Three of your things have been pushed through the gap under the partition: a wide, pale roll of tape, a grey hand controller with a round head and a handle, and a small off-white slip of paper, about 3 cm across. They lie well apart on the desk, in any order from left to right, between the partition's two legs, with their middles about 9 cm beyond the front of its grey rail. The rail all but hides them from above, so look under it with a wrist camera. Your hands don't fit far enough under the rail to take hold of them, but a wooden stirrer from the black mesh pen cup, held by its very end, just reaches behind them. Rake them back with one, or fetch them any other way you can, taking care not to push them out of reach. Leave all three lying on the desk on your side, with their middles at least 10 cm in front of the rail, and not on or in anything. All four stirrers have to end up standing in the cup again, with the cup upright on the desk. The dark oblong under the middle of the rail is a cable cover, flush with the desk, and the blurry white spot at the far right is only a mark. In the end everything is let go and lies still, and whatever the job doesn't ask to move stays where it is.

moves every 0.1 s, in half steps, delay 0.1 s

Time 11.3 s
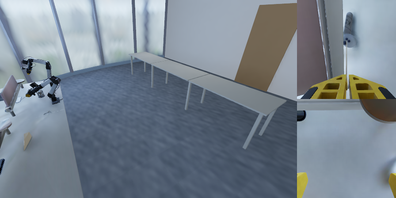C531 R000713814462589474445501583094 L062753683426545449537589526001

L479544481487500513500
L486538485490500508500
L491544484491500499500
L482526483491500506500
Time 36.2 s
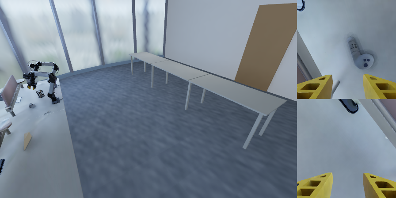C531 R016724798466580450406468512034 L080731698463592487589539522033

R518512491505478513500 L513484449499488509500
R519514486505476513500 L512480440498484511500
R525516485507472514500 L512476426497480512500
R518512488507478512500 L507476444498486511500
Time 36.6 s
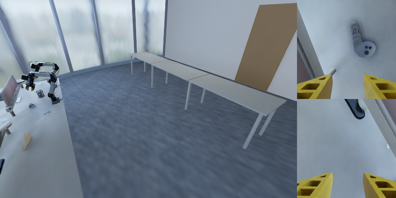C531 R020725796468579447407463502034 L083730688462591483585542532033

R520512489505478513500 L505478443498486511500
R522514486504474515500 L506476434497482512500
R527516485506470516500 L510474422497476512500
R517512490507478512500 L505474446497484512500
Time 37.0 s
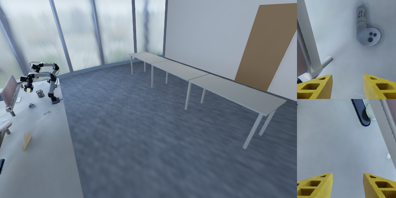C531 R025727793472578444411457486034 L086730674463590477578544545033

R525514485507474514500 L497474476496496509500
R533518479506466519500 L493472496496502509500
R541522475507456522500 L491474499494502508500
R540524476508456524500 L492472497494502508500
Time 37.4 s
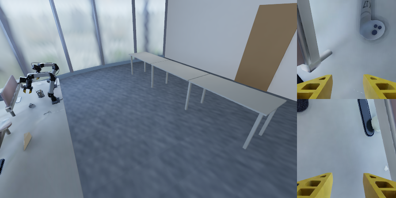C531 R030728790476576440418451471034 L087730670463590476575544549033

R541526475510454524500 L492474497496500507500
R542530473513454523500 L494474498496500507500
R542530470510452524500 L494474498494500508500
R544530472510452524500 L494474498494500508500
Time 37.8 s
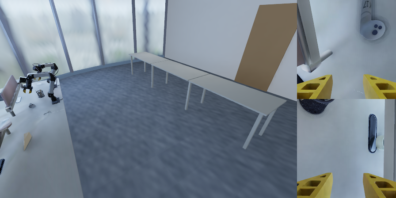C531 R038731785484576437434444450034 L087730670463590476575544548033

R544530474510452524500 L494474498496500507500
R544528474509452526500 L494474498496500507500
R544528474509452526500 L494474498496500507500
R544528474509452526500 L494474498496500507500
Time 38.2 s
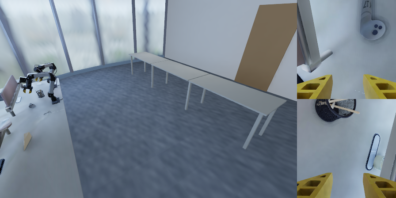C531 R046735780492577437455440433034 L087730670463590475575544548033

R547524474508450524500 L494474498496500507500
R550522473506448523500 L496480499497500505500
R543524479505454521500 L498490503
R536526483508462517500 L499494504
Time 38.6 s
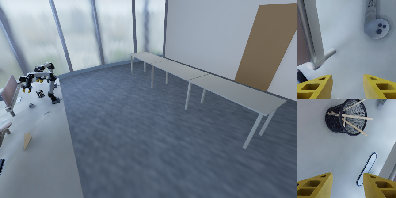C531 R054738775499579438481439423034 L086728669461588474574547547033

R532526485507466514500 L499496504
R533526486507468512500 L499496504
R531528480502470511500 L499496504
R527530477500474510500 L499496504
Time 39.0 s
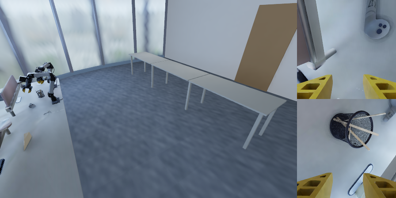C531 R058741772503581441498441419034 L086728669461588474574547547033

R520528485503480507500 L499496504
R514528490504486505500 L501496503
R511526491502490504500 L502496501
R508528491502494501500 L501496503
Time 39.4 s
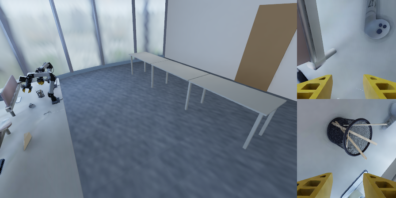C531 R060744768505580441507440420034 L086727669461588474574547547033

R507528493 L501496503
R506526495 L501496503
R504526493
R504526493
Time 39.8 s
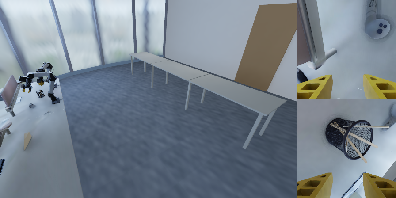C531 R061747767505580440508440420034 L086727669461588473574547547033

R504522498
R504516501
R503512502
R503510502
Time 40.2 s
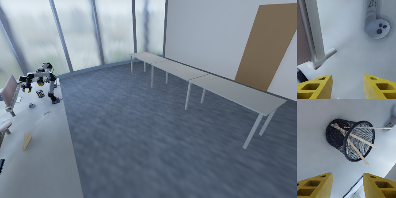C531 R061748766505580441508440420034 L086727669461588473574547548033

R503510502
R504510501
R504510501
R504510501
R503510502
R503510502
R503510502
R504508501
R504508501
R502508501
R502508501
R503508502
R503508502
R503508502
R503506502
R503506502
R502506501
R502506501
R503506502
R504506501
R503506502
R507520490500498500500
R512536479498496499500
R511546476500496500500
R511548481502496501500
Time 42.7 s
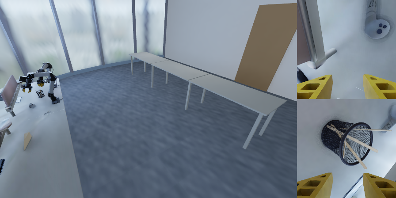C531 R061751763506579439508438422034 L086727669461588473574548548033

R510530490
R508526491
R507524490
R506524492500498500500
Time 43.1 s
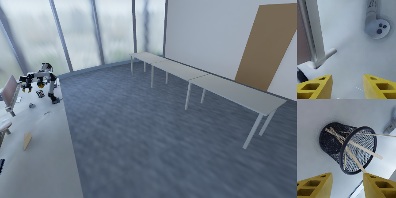C531 R062755759506578438509438422034 L086727669461588473574548548033

R505524496
R503522495
R503524495
R503520499
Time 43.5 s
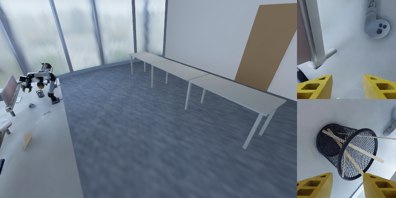C531 R063758758506578437509437423034 L086727669461588473574548548033

R502518497
R501514491
R501514491
R503510495
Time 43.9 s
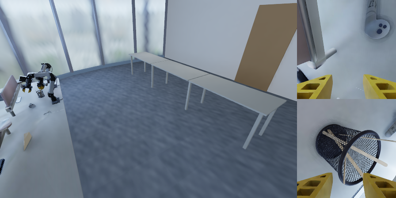C531 R063760757506578438509438422034 L086727669461588473574548548033

R502504497
R504502498
R504502498
R504502498
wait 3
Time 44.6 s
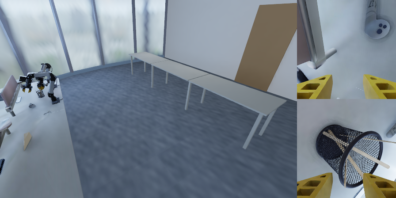C531 R063761756506579439509438422034 L086727669461588473574548548033

hold
hold
R501500498500500500466
R502498497499500502466
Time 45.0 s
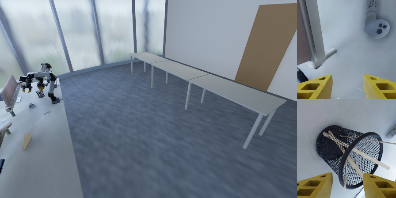C531 R063761756506579439510438422022 L086727669461588473574548548033

R499498497499502502490
hold
hold
hold
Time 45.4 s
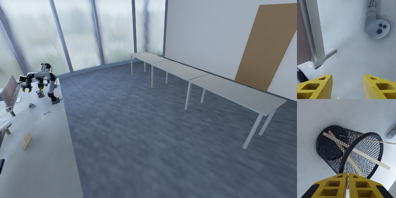C531 R063761756506579439510438422001 L086727669461588473574548548033

R499458497494502501500
R499418497488502499500
R497398505487502501500
R496388509484502499500
R494392523488502499500
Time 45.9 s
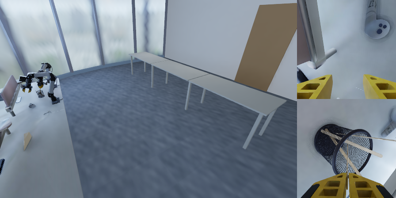C531 R063753757507578438510438422001 L086727669461588473574548548033

R493392532493502500500
R492380533490502500500
R491372535487504501500
R486382534487506501500
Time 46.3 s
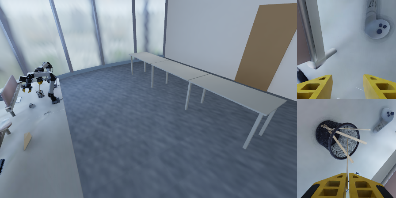C531 R062738764507578438510438422001 L086727669461588473574548548033

R481394531487510501500
R457448524488524504500
R437492518487538505500
R447512515492532504500
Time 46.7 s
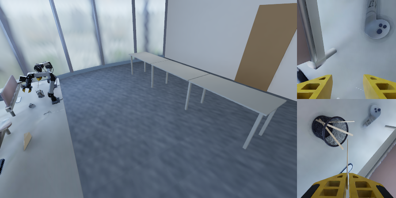C531 R060725768503575433508433426001 L086727669461588473574548548033

R446520512495532504500
R448514508492532504500
R447512510491534503500
R444510511488534504500
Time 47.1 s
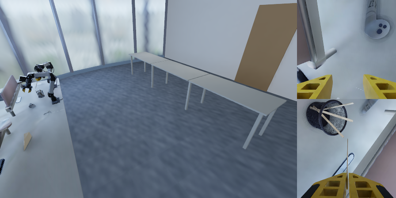C531 R054727768493572431500430428001 L086727669461588473574548548033

R428518509485542504500
R416528510484550506500
R410538509483554508500
R408544508483554508500
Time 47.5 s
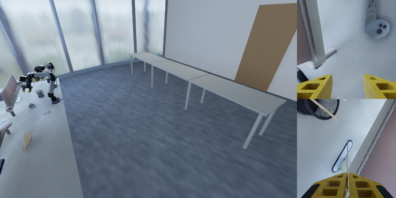C531 R045730768479564426490424436001 L086727669461588473574548548033

R409552506486552507500
R415558505489548505500
R428552507494540505500
R428558507494540505500
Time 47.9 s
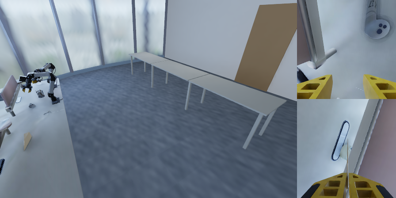C531 R033737765460556427479417448001 L086727669461588473574548548033

R423558503489542505500
R431554509492538504500
R433558510492538504500
R431558506487538508500
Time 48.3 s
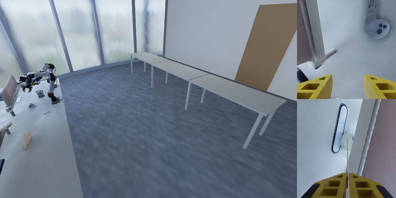C531 R024745763447549431474413458001 L086727669461588473574548548033

R436556509491536506500
R441566513492530512500
R443564505483526518500
R449574504487518520500
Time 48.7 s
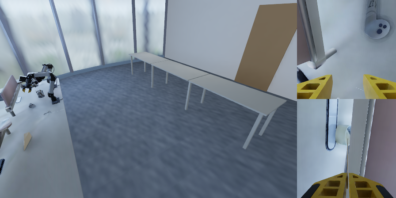C531 R016752759436536433474407475001 L086727669461588473574548548033

R458584505495512521500
R469562510504508515500
R472542503510504510500
R471512493503504507500
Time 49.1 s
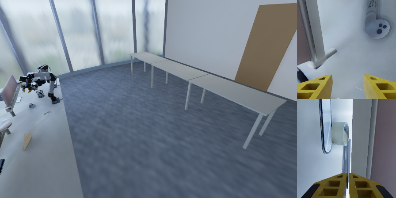C531 R011762757430524433482403484001 L086727669461588473574548548033

R472502481498502506500
R475496476497500505500
R479490478495500504500
R480494484
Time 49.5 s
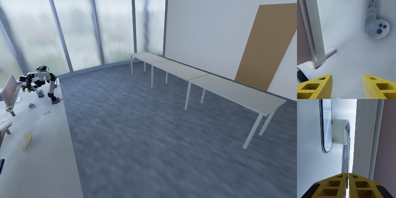C531 R007764755429522434484403484001 L086727669461588473574548548033

R480498487499500502500
R479502488
R480500487500500500500
R480502487
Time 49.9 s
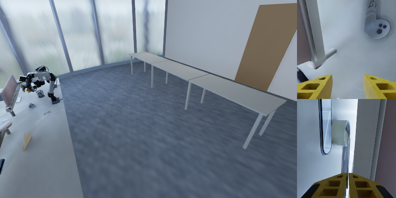C531 R006765753429522433485403484001 L086727669461588473574548548033

R481498489
R486500493
R487494494
R489490495
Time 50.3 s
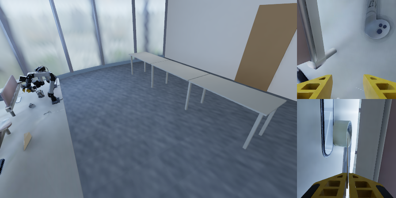C531 R005766752429523433484403483001 L086727669461588473574548548033

R489490495
R488490497
R488490497
R488490497
R488490497
R488490497
R491492496
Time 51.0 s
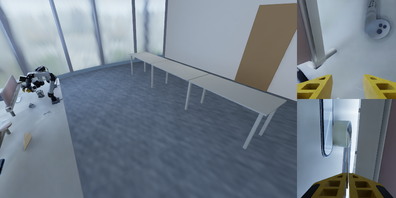C531 R004766752429523433484403483001 L086727669461588473574548548033

R493492496
R492494497
R492494497
R494494498
R494494498
R494494498
R494494498
R494494498
R494494498
R494494498
R496496499
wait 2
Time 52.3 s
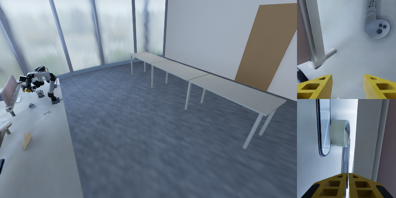C531 R003765752429522433485403484001 L086727669461588473574548548033

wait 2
R485502490
R470504480
R461512471
R464516468
R468522466506498499500
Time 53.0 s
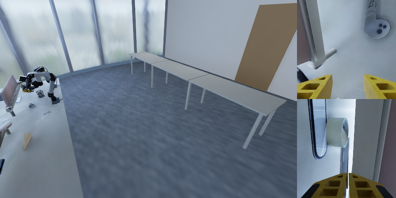C531 R000765749428522434485402485001 L086727669461588473574548548033

R470524465506496499500
R472524466507496497500
R473524469507498497500
R481508478515498486500
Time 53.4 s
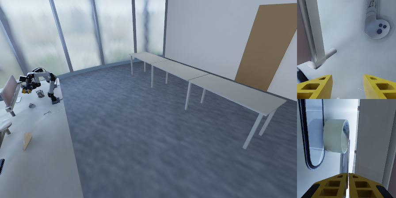C531 R000768743428522434484403484001 L086727669461588473574548548033

R488496485524498475500
R496474495517498475500
R505480503511498476500
R509486504509500477500
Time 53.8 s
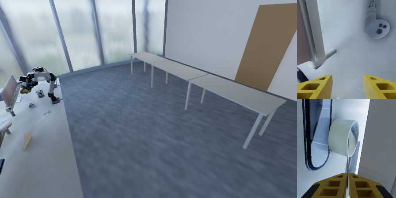C531 R000768740432540439475408469001 L086727669461588473574548548033

R509488504510500478500
R530480516515500471500
R551474528520498467500
R566468542520498467500
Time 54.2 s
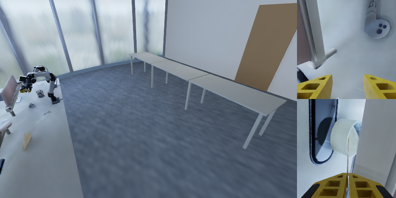C531 R000765743437555445463416459001 L086727669461588473574548548033

R569468547517500468500
R567486550511500476500
R563504553508502484500
R559524562511502488500
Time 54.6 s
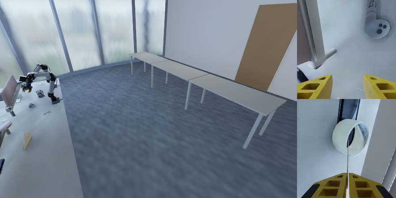C531 R000760752446570453452429449001 L086727669461588473574548548033

R549532555511502491500
R553530560511502491500
R562524569511502491500
R555520561510502492500
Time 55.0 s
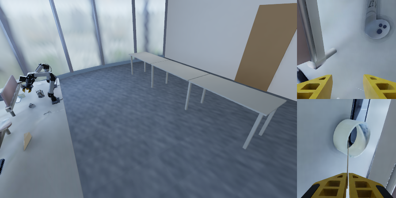C531 R005760759449573455450432447001 L086727669461588473574548548033

R555518561510502492500
R559516567510504492500
R552516559509502494500
R551516561508504496500
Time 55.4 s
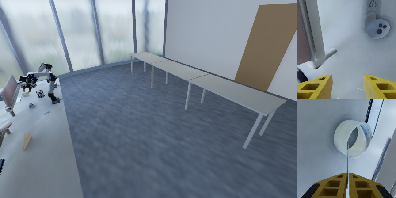C531 R014760767452577457448436444001 L086727669461588473574548548033

R554514566509504494500
R544514559508504496500
R544512559508504496500
R550510565508506496500
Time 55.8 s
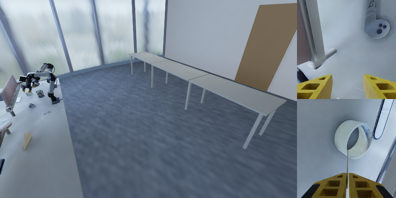C531 R021759775454579459447439442001 L086727669461588473574548548033

R541514554507504497500
R522484535492506509500
R512454525481506524500
R486444534476510528500
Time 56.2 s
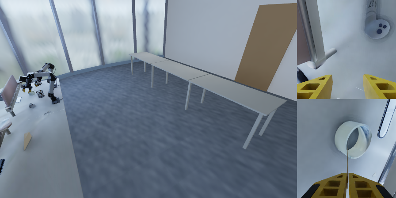C531 R028756780455578457447438442001 L086727669461588473574548548033

R456452543478516529500
R432488553488518521500
R422512558498514513500
R429530558505506506500
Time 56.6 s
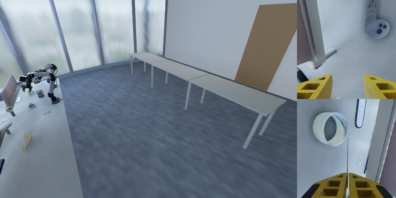C531 R021747785443564450451424458001 L086727669461588473574548548033

R441534552508498503500
R445534545506494502500
R448534542507494500500
R472532524508490498500
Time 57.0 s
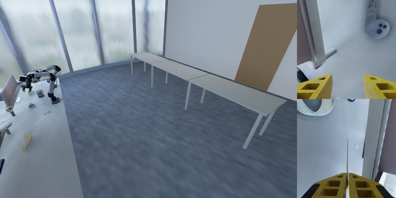C531 R006747795434560454450420466001 L086727669461588473574548548033

R474538521507488497500
R463540526505492496500
R448544537504496493500
R471542521506492492500
